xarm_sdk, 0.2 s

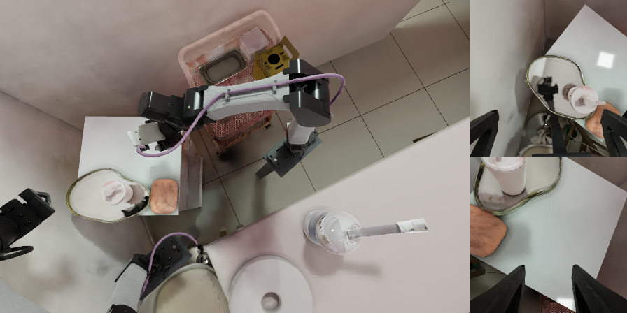R 276 48 276, 24 59 -77, 97 -20 15, 42. L 272 349 422, 45 -3 -89, -3 -100 1, 89. Camera 2 -3 969, 12 -14 -98, -65 -76 3
right.set_servo_cartesian([275.6, 48.4, 276.4, 169.0, -38.3, 85.3])
right.set_gripper_position(395)
left.set_servo_cartesian([272.0, 348.5, 421.6, 179.2, -26.8, -1.4])
left.set_gripper_position(849)

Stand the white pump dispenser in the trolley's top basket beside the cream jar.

right.set_servo_cartesian([274.3, 92.6, 280.4, 171.2, -43.0, 83.2])
right.set_gripper_position(401)
left.set_servo_cartesian([271.9, 348.6, 421.7, 179.2, -26.8, -1.4])
left.set_gripper_position(850)
